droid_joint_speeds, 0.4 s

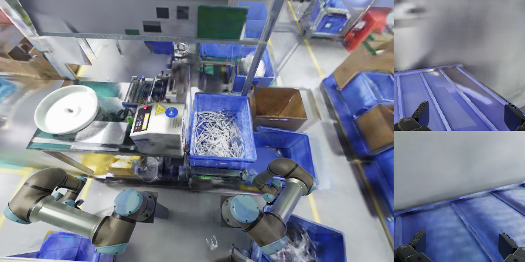R joints -135 -198 -78 -11 57 164, 80 -737 148, -56 -22 -80, -26 -87 42, 87. L joints 166 -6 82 -135 -71 -101, -96 771 310, -43 -40 -81, -2 -89 45, 88. Camera -82 -46 1798, 48 2 -88, 5 -100 1

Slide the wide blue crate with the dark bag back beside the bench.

[-0.03, -0.01, -0.03, 0.08, 0.00, -0.06, 0.69, 0.00, 0.00, 0.00, 0.00, 0.00, 0.00, 0.00]
